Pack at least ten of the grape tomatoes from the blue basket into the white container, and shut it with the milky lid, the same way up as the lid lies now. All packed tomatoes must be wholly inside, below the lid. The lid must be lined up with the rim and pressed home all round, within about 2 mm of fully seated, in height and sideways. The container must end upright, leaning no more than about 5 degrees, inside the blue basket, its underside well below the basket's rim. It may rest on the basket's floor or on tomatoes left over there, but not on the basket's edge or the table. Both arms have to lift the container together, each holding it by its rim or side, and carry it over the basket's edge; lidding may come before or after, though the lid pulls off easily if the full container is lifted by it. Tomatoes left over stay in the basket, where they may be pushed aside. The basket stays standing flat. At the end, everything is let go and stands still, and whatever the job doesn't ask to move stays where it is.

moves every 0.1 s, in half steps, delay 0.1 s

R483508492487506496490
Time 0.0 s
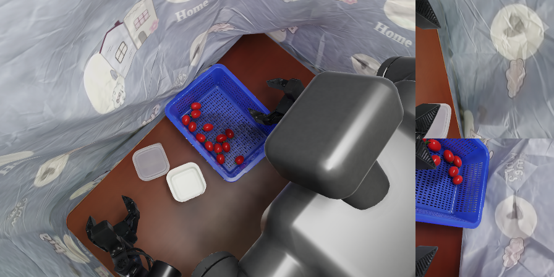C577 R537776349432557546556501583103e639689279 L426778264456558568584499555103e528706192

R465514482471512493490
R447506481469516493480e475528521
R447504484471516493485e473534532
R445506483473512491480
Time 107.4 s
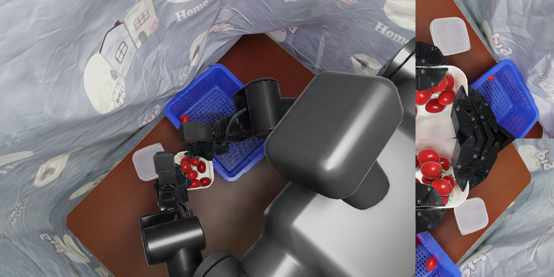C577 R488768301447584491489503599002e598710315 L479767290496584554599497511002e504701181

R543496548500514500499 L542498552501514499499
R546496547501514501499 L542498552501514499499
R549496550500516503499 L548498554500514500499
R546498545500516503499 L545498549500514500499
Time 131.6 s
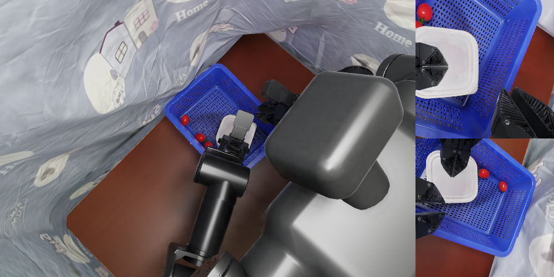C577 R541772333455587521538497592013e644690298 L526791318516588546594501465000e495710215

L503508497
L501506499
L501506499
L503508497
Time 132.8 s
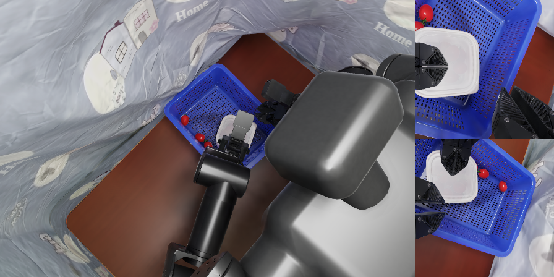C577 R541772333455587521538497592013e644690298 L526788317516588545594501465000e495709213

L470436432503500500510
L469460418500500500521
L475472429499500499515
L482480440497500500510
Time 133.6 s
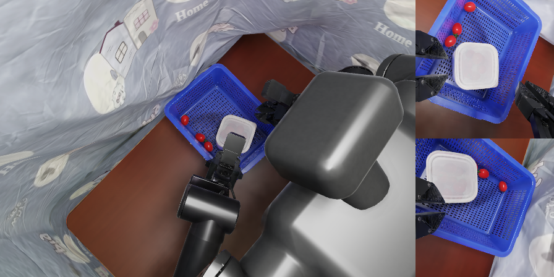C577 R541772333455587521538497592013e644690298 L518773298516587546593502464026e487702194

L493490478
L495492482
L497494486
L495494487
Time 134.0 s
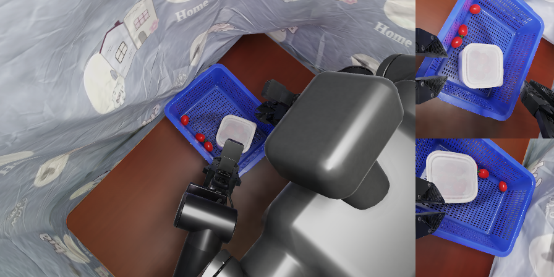C577 R541772333455587521538497592013e644690298 L516771294516587546593502464028e486699190

L497494486
L497494486
L498496490
L498498496
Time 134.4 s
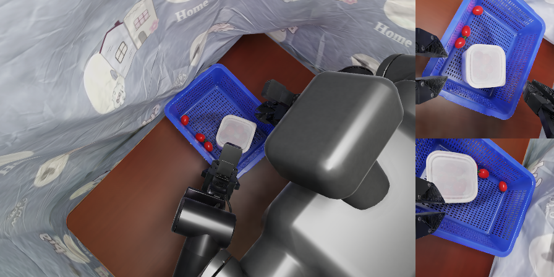C577 R541772333455587521538497592013e644690298 L515770291516587546593502464028e485698187

hold
hold
hold
hold
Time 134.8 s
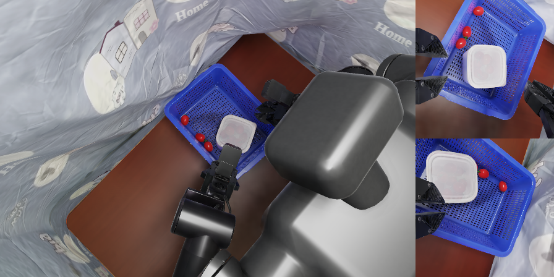C577 R541772333455587521538497592013e644690298 L515770291515587546593502464028e485698187

hold
hold
hold
hold
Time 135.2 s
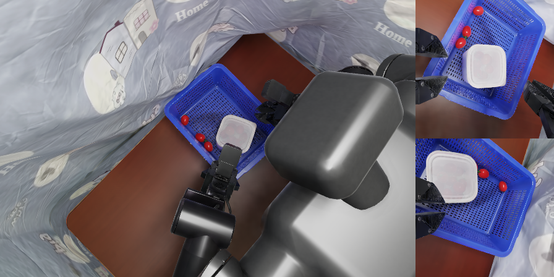C577 R541772333455587521538497592013e644690298 L515770291516587546593502464028e485698187

hold
hold
hold
hold
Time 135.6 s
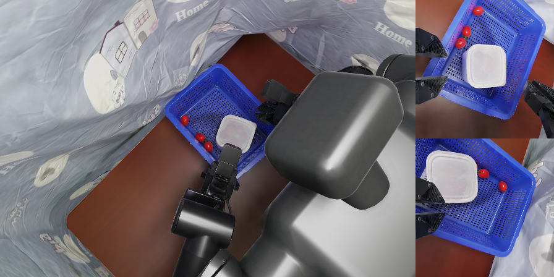C577 R541772333455587521538497592013e644690298 L515770291516587546593502464028e485698187

done
